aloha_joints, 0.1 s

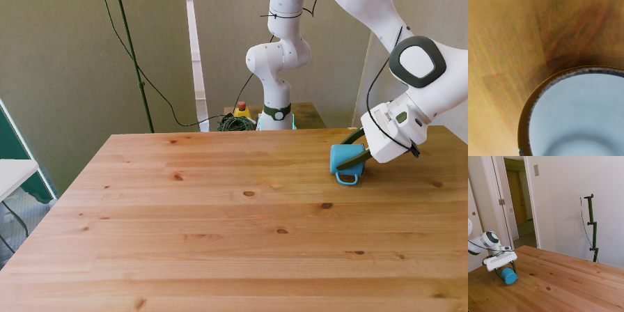R joints 10 18 17 -111 -36 95 13, 491 97 48, -17 -65 -74, 97 -26 0, 81. Camera 1097 -179 480, -83 -1 -56, 2 100 -5
[0.180, 0.313, 0.303, -1.929, -0.621, 1.658, 0.231, 0.96]

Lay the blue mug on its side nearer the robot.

[0.183, 0.308, 0.305, -1.930, -0.617, 1.653, 0.232, 1.00]
